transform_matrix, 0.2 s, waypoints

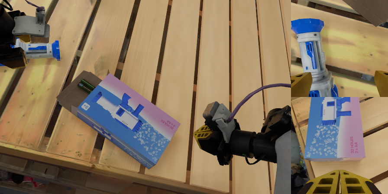R 244 -251 161, 24 64 -73, 92 -39 -4, 0. L 378 231 108, 8 -36 -93, -96 -28 3, 75. Camera 1 -5 709, 49 -15 -86, 16 -95 26
right matrix: 0.311 0.920 0.238 0.244 0.660 -0.390 0.642 -0.251 0.684 -0.043 -0.728 0.161; gripper: 0.000
left matrix: 0.268 -0.960 0.079 0.378 -0.889 -0.278 -0.365 0.231 0.372 0.028 -0.928 0.108; gripper: 0.075

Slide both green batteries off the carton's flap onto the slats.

right matrix: 0.279 0.925 0.256 0.248 0.657 -0.379 0.652 -0.249 0.701 -0.014 -0.713 0.171
left matrix: 0.065 -0.997 0.028 0.380 -0.914 -0.071 -0.399 0.182 0.400 0.000 -0.917 0.126; gripper: 0.066
